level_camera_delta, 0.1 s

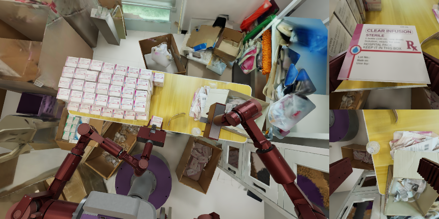R 227 765 29, 0 100 -1, 27 1 96, 92. L -55 927 35, 17 67 72, 97 0 -23, 74. Camera 1022, 0 99 13, 100 0 0

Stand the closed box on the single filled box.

R500500500500500500499 L501486501500500500495
